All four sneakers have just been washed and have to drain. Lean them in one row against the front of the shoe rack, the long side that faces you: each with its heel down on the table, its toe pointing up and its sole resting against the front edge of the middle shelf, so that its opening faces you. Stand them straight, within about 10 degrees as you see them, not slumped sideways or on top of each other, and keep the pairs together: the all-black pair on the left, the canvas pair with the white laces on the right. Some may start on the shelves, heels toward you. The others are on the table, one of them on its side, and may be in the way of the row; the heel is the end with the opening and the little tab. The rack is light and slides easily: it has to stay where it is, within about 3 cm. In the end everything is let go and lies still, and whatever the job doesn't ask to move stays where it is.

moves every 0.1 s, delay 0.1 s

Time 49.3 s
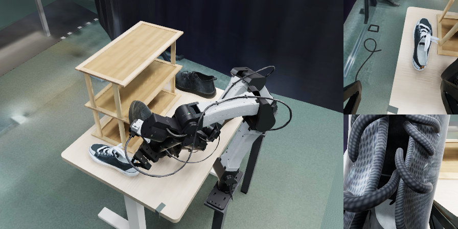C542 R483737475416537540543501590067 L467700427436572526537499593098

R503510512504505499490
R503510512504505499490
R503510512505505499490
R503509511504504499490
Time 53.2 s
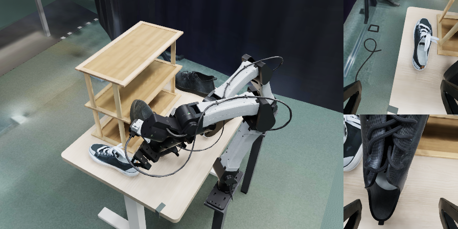C542 R499726476435568534541493591094 L467700427436572526537499593098

R510478524486503498500
R514491530490503495500
R517501532493501493500
R519504538494501492500
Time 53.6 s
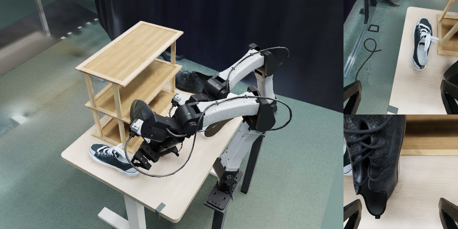C542 R501719485438574528545504589094 L467700427436572526537499593098

R513500527495500495500
R512498526495499496500
R514500529495498495500
R516502538494499493500
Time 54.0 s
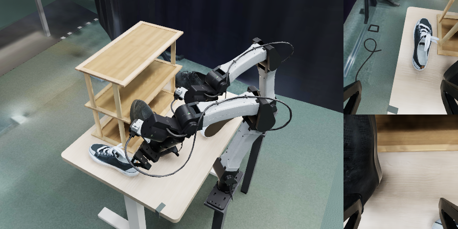C542 R506720496444578527547503588094 L467700427436572526537499593098

R512498527495499496500
R512499525495498496500
R514502528495498494500
R516503536495498493500
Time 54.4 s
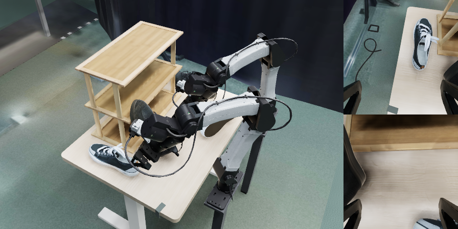C542 R509720508449582526549503587094 L467700427436572526537499593098

R513501526495498495500
R515502524495497495500
R516503527495497494500
R518504536495498493500
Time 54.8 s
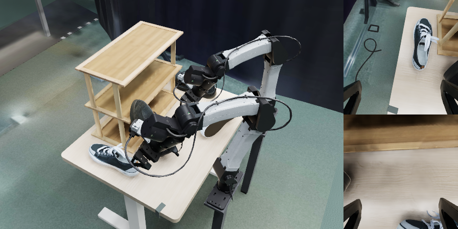C542 R512721519454585524550503586094 L467700427436572526537499593098

R515502525495498495500
R515503523495497495505
R516504525495497494505
R518505534494498493500
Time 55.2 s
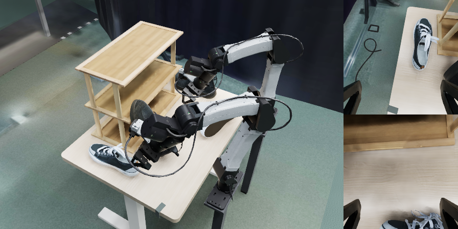C542 R516721531459589522552502585097 L467700427436572526537499593098

R514503523495497495500
R514502522494496495500
R515503524494496494500
R516502533494497494500
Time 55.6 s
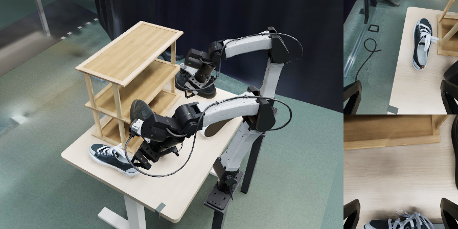C542 R520723542467592520554501584098 L467700427436572526537499593098

R510500522495497496500
R507499521494496497500
R506498524493497496500
R507499534493498495500
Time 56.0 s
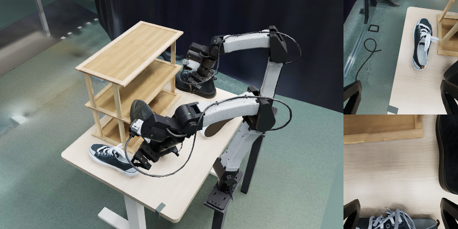C542 R526724553474595517555500584098 L467700427436572526537499593098

R502499523494497497500
R502500523494497497500
R503499526494497496500
R505500535494498496500
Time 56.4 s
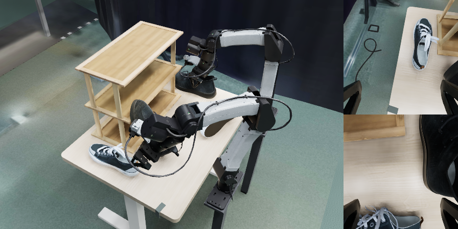C542 R530724564482597513556499583098 L467700427436572526537499593098

R502500525495498498500
R502500525494497498500
R502499525494498497500
R502500529494499497500
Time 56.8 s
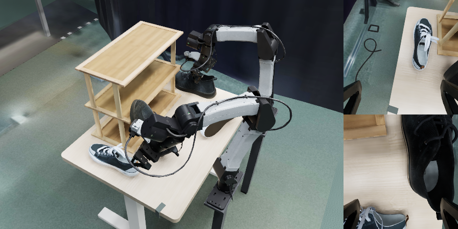C542 R533725574489599510557498582098 L467700427436572526537499593098

R501501521495498498500
R499500517496498500500
R499499514496498500500
R498499513496499500500
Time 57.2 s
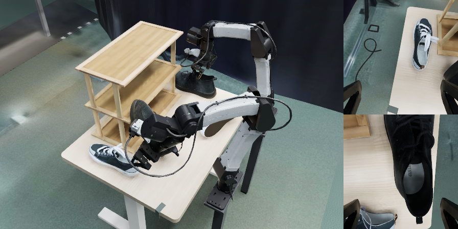C542 R536726583495600507557497582098 L467700427436572526537499593098

R498500511496499500500
R497500508496499501500
R497500508497500501500
R497500507497500502500
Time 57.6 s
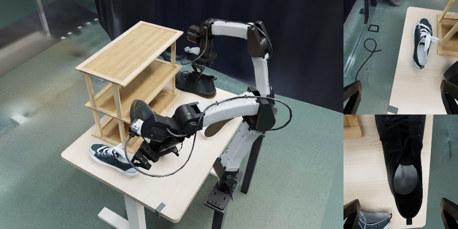C542 R537726587498600505557497582098 L467700427436572526537499593098

R497500507497500501500
R498500506497500501500
R496500504497500502500
R496500502497500502500
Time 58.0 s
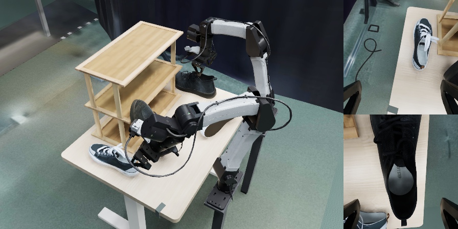C542 R537726589499600504557497582098 L467700427436572526537499593098

R496499501497500502500
R495500500497500502500
R495500500498500502500
R495500500498500502500
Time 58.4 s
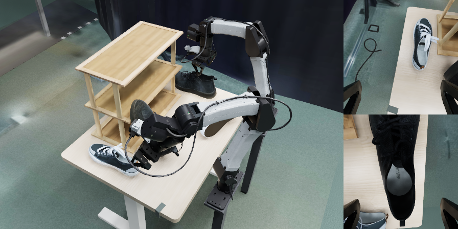C542 R537726589499600504556497583098 L467700427436572526537499593098

R496500499498500502500
R498500499
hold
hold
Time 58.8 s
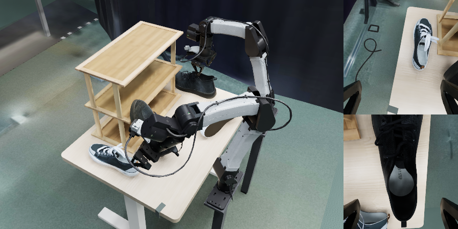C542 R537726589497600502556500583098 L467700427436572526537499593098

hold
hold
hold
R501509500
R502517500
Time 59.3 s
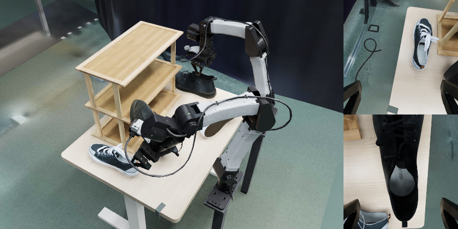C542 R536726589497600502556500583098 L467700427436572526537499593098

R505532498
R509539495
R510530494498500498500
R508525495
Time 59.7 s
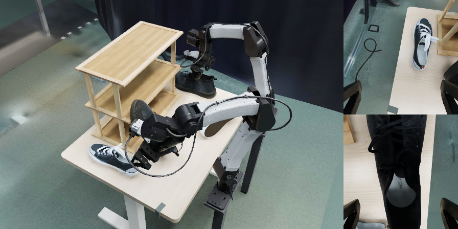C542 R536735590496600503556500583098 L467700427436572526537499593098

R505523497
R505523496
R506521495
R506519495498500497500
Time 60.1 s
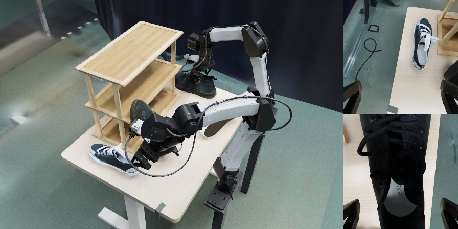C542 R536741590495600503556500583098 L467700427436572526537499593098

R506518495498500497500
R506518495
R506518495
R506518495
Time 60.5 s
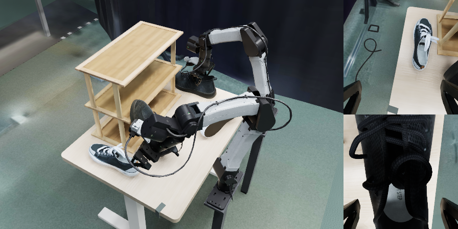C542 R536743590495600503556500583098 L467700427436572526537499593098

R506519495
R506516495
R506513494498500498500
R506510495
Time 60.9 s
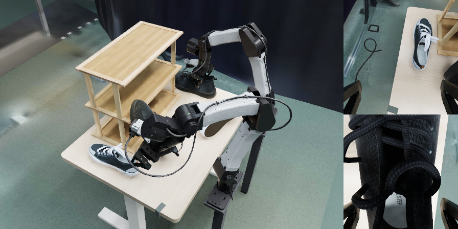C542 R536746590495600503556500583098 L467700427436572526537499593098

R506509495499500498487
R506508495499500498487
R506508495499500498493
R505505496
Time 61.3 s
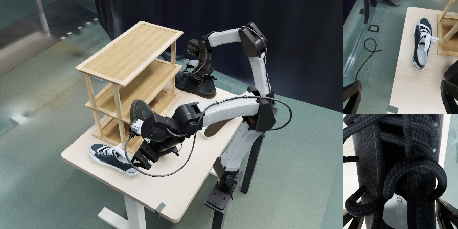C542 R537747590496600502556500583086 L467700427436572526537499593098

R502502498
hold
R500500500500500500460
R501499500500500500460
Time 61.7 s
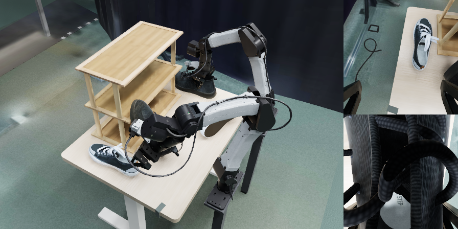C542 R537748589497600501556501583072 L467700427436572526537499593098

R500499500500500500460
R500499500500500500460
R500499500500500500460
hold
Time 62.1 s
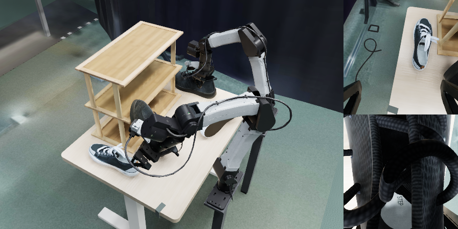C542 R537748589497600501556501583070 L467700427436572526537499593098

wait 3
R503489498501501501490
R505478495502501502490
R512467489505503506490
R516456483508505510490
R521447478512507515490
